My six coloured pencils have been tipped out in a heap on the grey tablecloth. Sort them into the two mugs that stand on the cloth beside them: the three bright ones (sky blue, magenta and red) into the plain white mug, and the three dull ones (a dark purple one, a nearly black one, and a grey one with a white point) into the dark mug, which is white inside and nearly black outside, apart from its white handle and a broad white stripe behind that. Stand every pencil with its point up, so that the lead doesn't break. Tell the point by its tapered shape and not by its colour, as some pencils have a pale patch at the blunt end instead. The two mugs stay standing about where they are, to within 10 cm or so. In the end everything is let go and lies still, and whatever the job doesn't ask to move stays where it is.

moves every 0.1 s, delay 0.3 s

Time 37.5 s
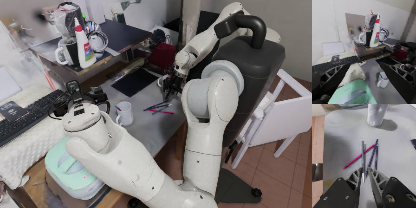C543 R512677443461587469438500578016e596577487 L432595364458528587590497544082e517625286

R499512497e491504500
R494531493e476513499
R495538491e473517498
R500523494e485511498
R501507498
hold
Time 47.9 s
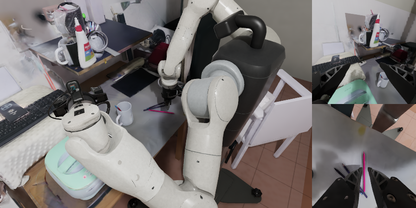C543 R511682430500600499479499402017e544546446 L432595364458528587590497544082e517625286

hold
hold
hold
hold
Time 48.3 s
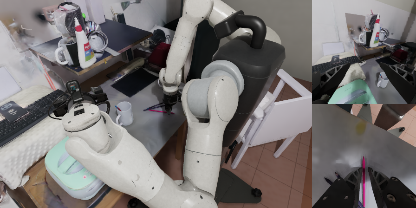C543 R513689429500600499480499402017e540551444 L432595364458528587590497544082e517625286

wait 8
R500501501501500501483
R500501501501500501483
R499499500500500501494
R499499500500500501495e502503508
R499498500500500501495e502504508
hold
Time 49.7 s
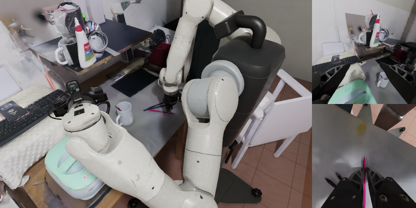C543 R513689429501600500480500402006e540551444 L432595364458528587590497544082e517625286

hold
hold
hold
R501491499500501500495e505494504
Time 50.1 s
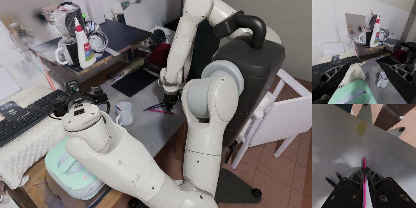C543 R513689429500600500480500402006e541551446 L432595364458528587590497544082e517625286

R506468495500503499495e520478512
R511441489499503499495e537462520
R513425484e550455521
R513429484500497502495e551461516
R510451488501495502495e537475509
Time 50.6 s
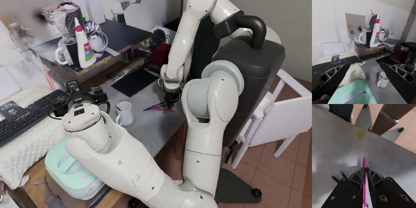C543 R516680428502600500477500403006e546546449 L432595364458528587590497544082e517625286

R504479494500497502495e517489503
R501495499
hold
hold
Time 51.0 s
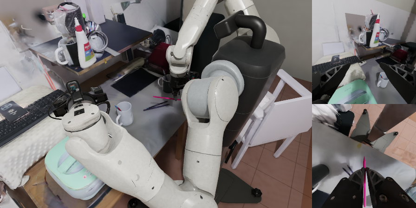C543 R521657423500600500480500402006e562534455 L432595364458528587590497544082e517625286

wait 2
R500500497499501499495e499500499
R500501489495504499495e498503501
R499501477490507498495e497506505
R498500464484510497495e496510508
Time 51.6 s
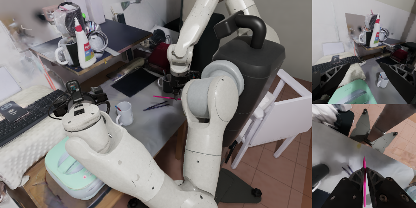C543 R521657423500600499480499402006e563533455 L432595364458528587590497544082e517625286

R494498454479513497495e495514511
R490493448476516496495e494517513
R483487443472518496495e493519514
R475479441470521496495e493522514
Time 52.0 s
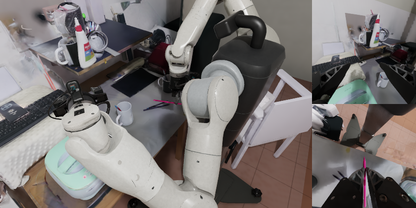C543 R520657412502598482467483407006e562536457 L432595364458528587590497544082e517625286

R468472445468524495495e494524515
R459466451466527495495e495526516
R451462462466529494495e495528515
R443459475467531494495e496530515
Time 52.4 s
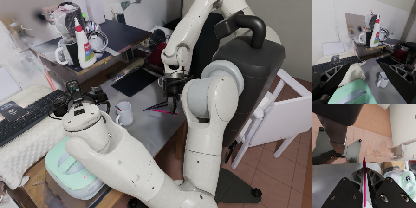C543 R512649388496582443441452434006e560544462 L432595364458528587590497544082e517625286

R436459490467532494495e497530514
R434464506468533493495e498531513
R435471521470533492495e499531512
R438480533472533491495e501530511
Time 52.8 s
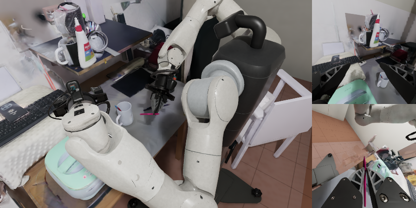C543 R486630374464543417420440503006e558556469 L432595364458528587590497544082e517625286

R443489543475532490495e501528509
R451499549477531490495e502526508
R459506552480529491495e503525507
R469513549483525490495e503522506
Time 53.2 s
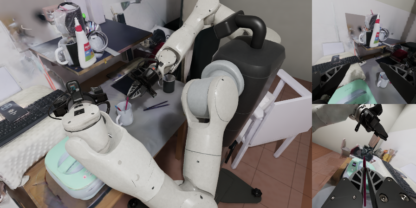C543 R463621385434520428427460556006e558566473 L432595364458528587590497544082e517625286

R477515545485521491495e503519504
R484515537488517493495e503515503
R490513527492513495495e502512502
R494507515495507497495e501507501
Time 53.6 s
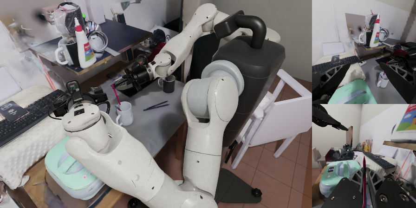C543 R447624406412514455453489588006e559575476 L432595364458528587590497544082e517625286

R498502505498502499495e500503500
hold
hold
hold
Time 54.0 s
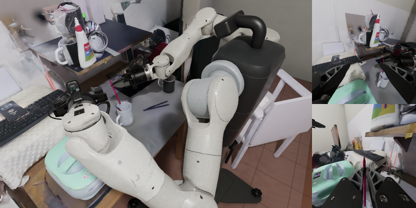C543 R444629416407516468467500595006e560579476 L432595364458528587590497544082e517625286

hold
R500510500e497504498
R501533503499501499495e491511494
R505559504e484519489
R511571504e481523485
R514565503e483522485
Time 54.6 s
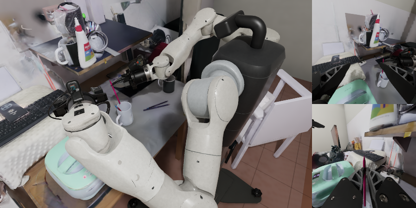C543 R443631416407515468468501595006e559580476 L432595364458528587590497544082e517625286

R511544501501499500495e489516489
R505520501e495508495
R501505501
hold
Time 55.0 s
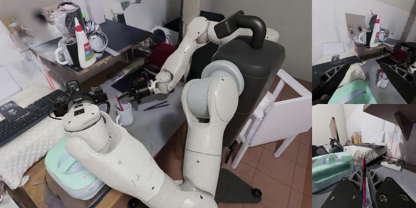C543 R447654417407516468468502595006e553587471 L432595364458528587590497544082e517625286

hold
hold
R500500499500500500514
R500500499500500500512
R500500500500500500508
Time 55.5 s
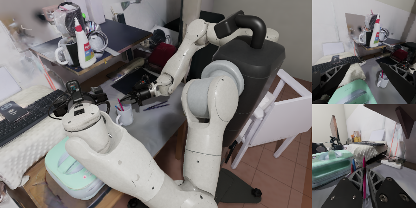C543 R448657418407516468467501595006e552589470 L432595364458528587590497544082e517625286

hold
hold
hold
R501499498502499500500e499498500
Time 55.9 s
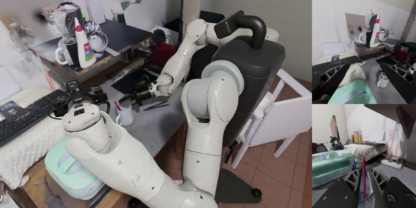C543 R448657418407516467467501594017e552589470 L432595364458528587590497544082e517625286

R503496492505496502500e498495499
R506493483509491504500e497491499
R510491476512486505500e497487498
R514490473516482506500e496483498
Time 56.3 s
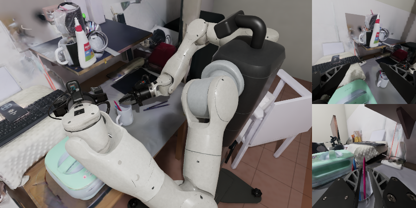C543 R448657417407516467466499594017e552588470 L432595364458528587590497544082e517625286

R519492470519480507500e496480497
R523494470520478508500e495479496
R527497472521477509500e496478495
R530501477523477509500e496477494
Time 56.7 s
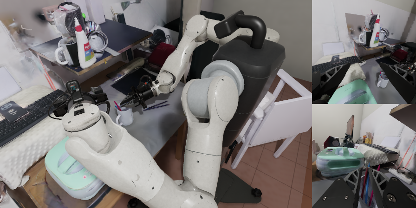C543 R453653406415517450447478582017e551583469 L432595364458528587590497544082e517625286

R532505481522478509500e497477494
R531506486521479509500e498478494
R530508492520480508500e498479494
R526508496517483507500e499481494
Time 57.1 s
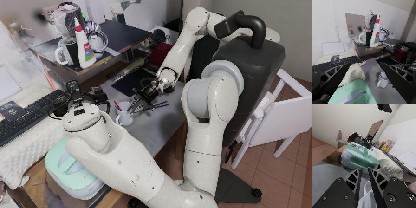C543 R465653395433526430430448549017e549574467 L432595364458528587590497544082e517625286

R521508499514486506500e499485495
R516506500511489504500e500489496
R509503502506494502500e500493498
R504501501503498501500e500497499
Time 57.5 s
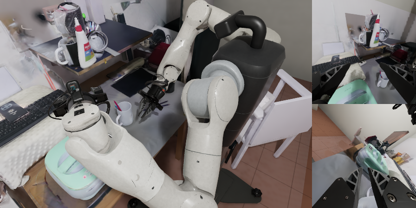C543 R477656391450539423428432512017e548566465 L432595364458528587590497544082e517625286

hold
hold
hold
hold
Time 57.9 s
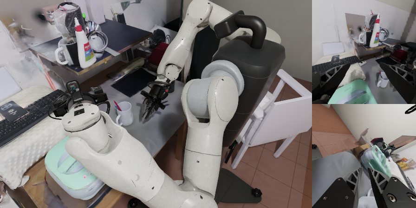C543 R481658391455544422429430501017e548564464 L432595364458528587590497544082e517625286

R500501500e500500500
R503503500503497501500e499499499
R508507501506493502500e499497497
R512510503509490504500e498495496
R515514506512488505500e498493494
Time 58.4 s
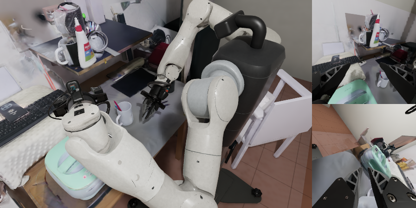C543 R481658391455544422430429500017e548563464 L432595364458528587590497544082e517625286

R517516509514486505500e497491493
R520518512516483506500e497490492
R521520518519481507500e497489491
R521521523520480507500e497489490
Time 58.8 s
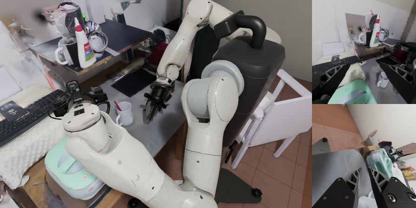C543 R486662392465553423436426478017e547561462 L432595364458528587590497544082e517625286

R521521527520478507500e497488489
R520520532521477507500e496488488
R516518537522477507500e497488488
R514516541522477506500e497488488
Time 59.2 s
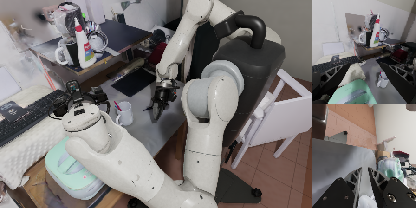C543 R496670400480570432455431443017e546557458 L432595364458528587590497544082e517625286

R513513544521477506500e497488487
R510510547520477506500e498488487
R508506547519477505500e498489488
R505503545518478504500e499490488
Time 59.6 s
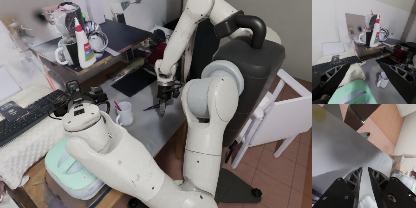C543 R503678415494587452487451414017e545552453 L432595364458528587590497544082e517625286

R502500543517480504500e499491489
R500497540516482503500e499491489
R500496537514483502500e499492490
R499496531512485501500e499494492
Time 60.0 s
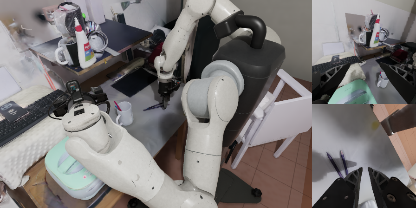C543 R506680433500597476521477405017e544548448 L432595364458528587590497544082e517625286

R499495525510489501500e500495494
R498496518507492501500e500496495
R499498511504496500500e500498497
R500499505e500499499
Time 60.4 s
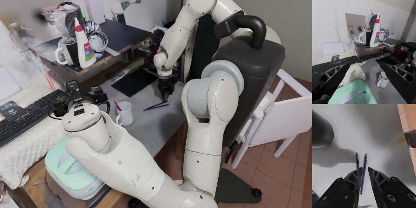C543 R507679447501600495544495410017e544545445 L432595364458528587590497544082e517625286

R500499502
hold
hold
hold
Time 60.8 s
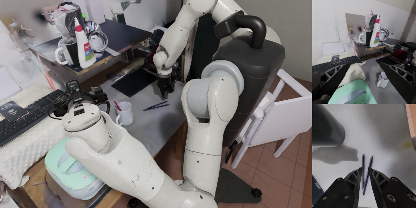C543 R506678451500600500549500413017e544545444 L432595364458528587590497544082e517625286

R500512501500501500500e494509499
R499534501500503500500e483526497
R500542499500503500500e480532496
R502524498e489519497
R501507500
hold
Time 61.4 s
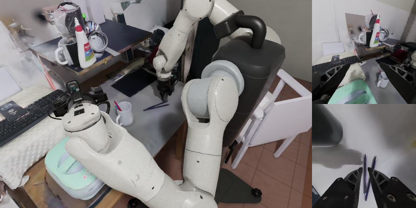C543 R505685451500600500546500411017e541549443 L432595364458528587590497544082e517625286

hold
hold
R500501499500500500483
R500501499500500500483
R500501499499500500495e504501510
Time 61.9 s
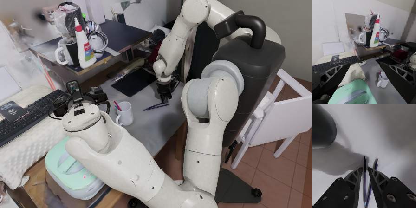C543 R506689451500600500546500411017e538553442 L432595364458528587590497544082e517625286

R501501499499500500495e504501510
R501501498500500500495
hold
hold
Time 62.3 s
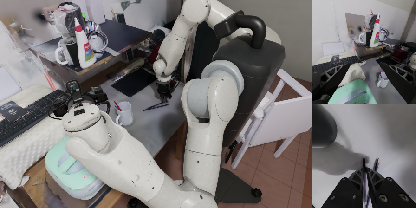C543 R506689451500600500546500411006e539553444 L432595364458528587590497544082e517625286

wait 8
R500488500e504491499
R499460500e516469497
R498437500e527453494
R497444500e525459492
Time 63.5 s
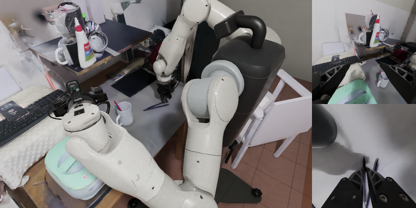C543 R506689451500600500546500411006e540552444 L432595364458528587590497544082e517625286

R498473499e513481495
R500493499
hold
hold
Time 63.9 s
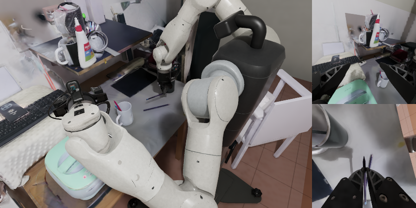C543 R506670451500600500546500411006e547539442 L432595364458528587590497544082e517625286

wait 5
R500500498499501500495e501500501
R502501494496504500495e502501505
R505502487492507499495e504501509
R508503479488510499495e506503514
R509503471485514499495e508504518
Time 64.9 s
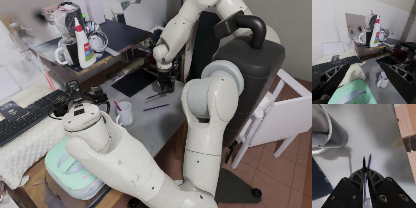C543 R506669450500600499545499411006e548538443 L432595364458528587590497544082e517625286

R509501466481517499495e510505522
R508497461478519498495e512507525
R504493459476521498495e515509528
R501487457473523498495e517511530
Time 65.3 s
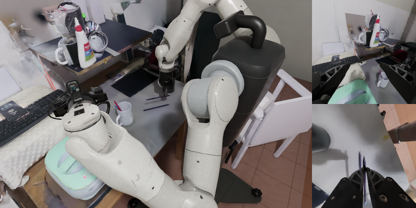C543 R508669441499598481529482406006e551539449 L432595364458528587590497544082e517625286

R497481458471526498495e520513531
R491475461470527498495e523515532
R486468467468528498495e526518532
R481462475466530498495e529519531
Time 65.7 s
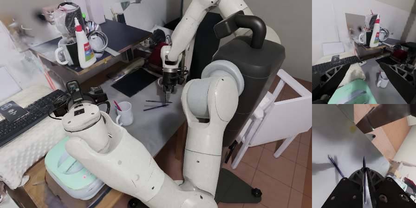C543 R509665424488585449497448414006e558543460 L432595364458528587590497544082e517625286

R478458486466531498495e531521529
R476456498465532498495e534522527
R475456512465532498495e536524524
R476459525465532498495e538525521
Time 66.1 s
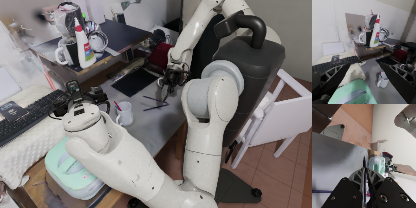C543 R501650413462555426467417456006e570550473 L432595364458528587590497544082e517625286

R479462537466533498495e539525518
R484468548466533497495e541525514
R490475556467532497495e541524511
R497483561468532497495e540524507
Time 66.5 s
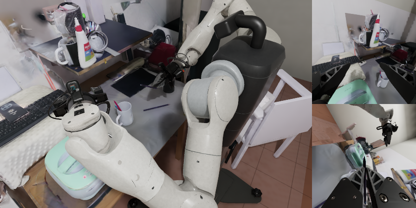C543 R490631420427519434459411521006e585559482 L432595364458528587590497544082e517625286

R505491564470531497495e540522503
R512499564472530497495e539521500
R518506562473529497495e537520498
R523512557475526497495e534518495
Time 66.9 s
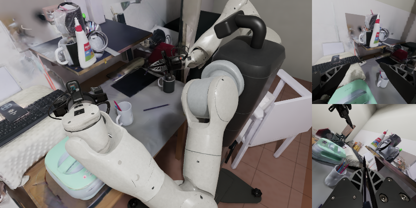C543 R487621445404499472480436574006e602568486 L432595364458528587590497544082e517625286

R527516552477524497495e532515494
R529517546479523497495e529513492
R529518538481520497495e526512492
R528519531484517498495e523510492
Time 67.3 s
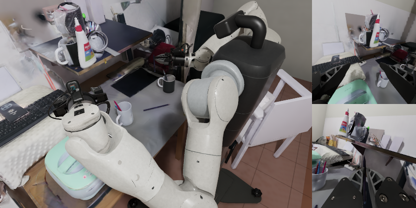C543 R494624471401500514513469594006e617576485 L432595364458528587590497544082e517625286

R526518525487515498495e518508492
R521515518489512498495e515506494
R516511511492508498495e511504495
R510507506496504499495e506502497
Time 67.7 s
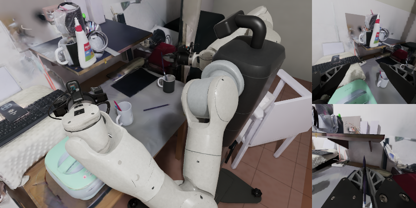C543 R506630487409510540539493592006e627580482 L432595364458528587590497544082e517625286

R504504502e502501499
R501502501
R501502500
R501503500
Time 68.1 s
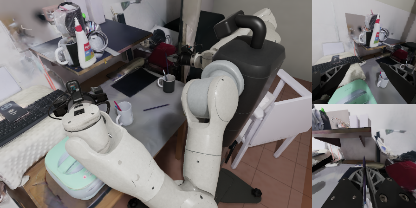C543 R512634491413515548548501588006e631582480 L432595364458528587590497544082e517625286

R501503500
R501502500
hold
hold
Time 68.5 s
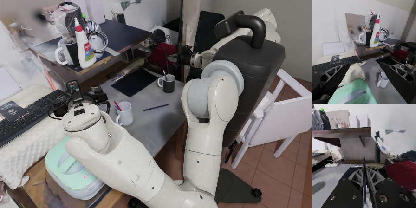C543 R512634491413515548548501587006e631582480 L432595364458528587590497544082e517625286

R500507501e494499503
R501522502500501499495e480499509
R504540500501502499495e463500515
R507552497e451503517
R509556493e448505513
R510548493499498498495e455507508
